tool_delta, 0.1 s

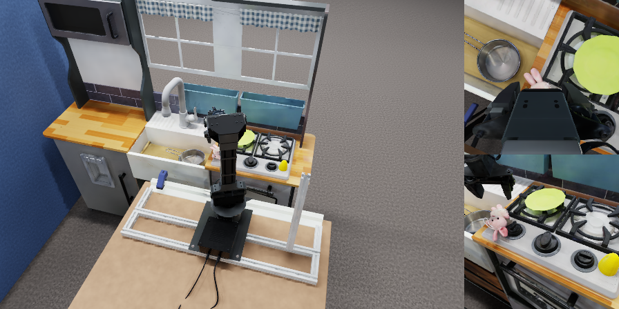R -53 820 921, -5 93 36, 99 -1 16, 55. Camera 895, 0 70 71, 100 0 0

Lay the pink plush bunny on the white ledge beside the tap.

R483501531500496500501
